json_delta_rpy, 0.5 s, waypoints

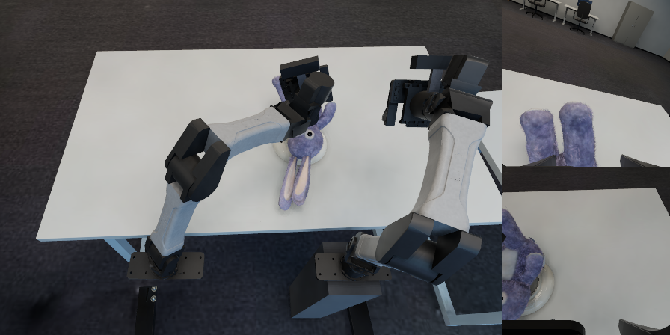R 302 -341 270, 75 -1 -67, -1 -100 0, 74. L 455 -139 215, 97 -12 -22, -3 -94 34, 74. Camera -184 33 846, 51 -1 -86, 1 -100 1

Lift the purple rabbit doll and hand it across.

{"right": {"position": {"x": 0.0, "y": 0.0, "z": -0.2}, "rotation": {"roll": 0.0, "pitch": 0.1, "yaw": 0.0}}, "left": {"position": {"x": -3.8, "y": 0.6, "z": -1.5}, "rotation": {"roll": 0.2, "pitch": 0.5, "yaw": 0.8}}}
